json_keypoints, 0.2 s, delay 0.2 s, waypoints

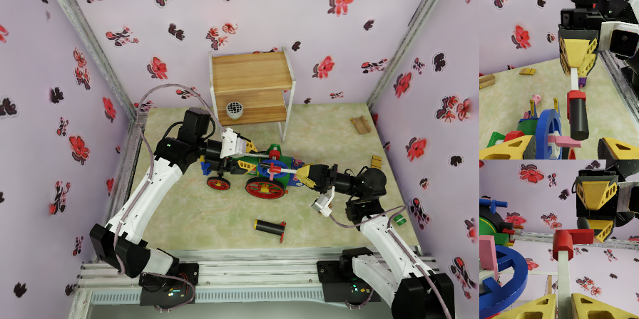R 226 -123 304, 25 96 8, -17 -4 99, 7. L 246 17 356, -6 -95 -32, -97 13 -21, 39. Camera -129 44 961, 53 1 -85, -1 -100 -2
{"right": {"points": [195.7, -238.8, 294.1, 228.0, -122.5, 290.6, 223.4, -123.6, 317.6]}, "left": {"points": [253.6, 130.8, 393.5, 217.9, 21.1, 349.4, 274.9, 13.3, 361.9]}}

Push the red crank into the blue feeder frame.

{"right": {"points": [195.2, -238.4, 294.2, 227.6, -122.4, 294.8, 224.3, -123.3, 314.5]}, "left": {"points": [253.6, 129.7, 390.7, 214.1, 20.9, 347.4, 271.7, 12.3, 356.8]}}
